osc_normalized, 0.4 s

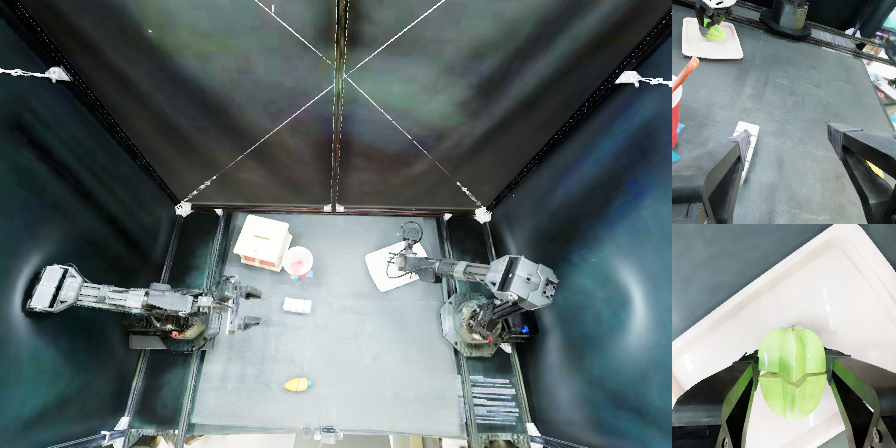R 221 -246 30, 41 -7 -91, -20 -98 -1, 42. L 12 192 173, 4 -96 -27, -96 -11 27, 59. Camera -167 6 1123, 44 -1 -90, 1 -100 2

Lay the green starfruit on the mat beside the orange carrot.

[-0.261, 0.268, 0.274, 0.004, -0.002, 0.437, 0.34, 0.000, 0.000, 0.000, 0.000, 0.000, 0.000, -1.00]
